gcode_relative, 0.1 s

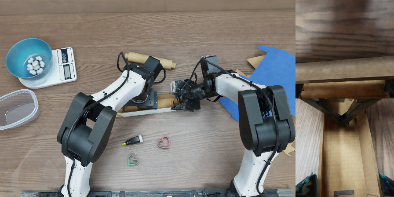R 345 -70 32, -3 75 -66, 100 5 1, 57. L 336 62 19, 1 8 -100, -3 -100 -8, 81. Camera 26 22 900, 36 0 -93, -2 -100 -1

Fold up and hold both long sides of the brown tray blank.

T1 G91 G1 X0.0 Y0.0 Z0.0 A0.0 B0.0 C0.0 S56.4
T2 G91 G1 X0.3 Y-0.4 Z-0.1 A0.0 B-0.3 C0.0 S80.4
